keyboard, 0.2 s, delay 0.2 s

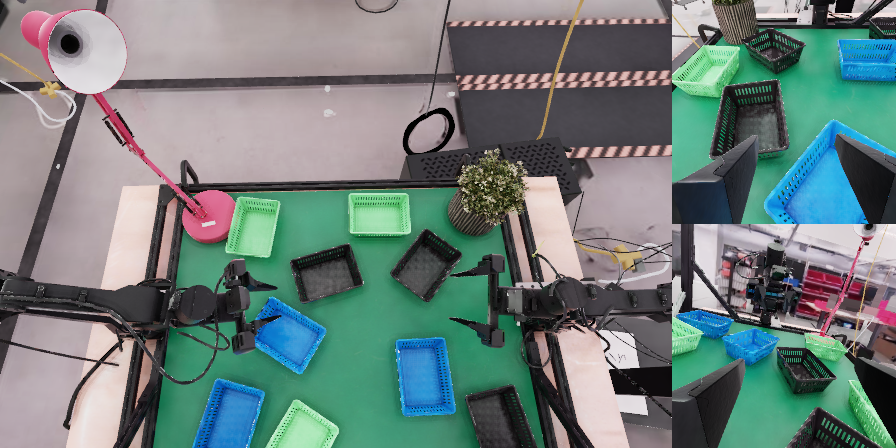R 233 783 167, -100 0 8, 7 -23 97, 79. L -136 813 162, 84 50 19, 20 4 -98, 55. Camera 967, -1 92 38, 100 1 0

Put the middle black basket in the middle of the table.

L> d18 f8 w3 k1 q2 j8 x16
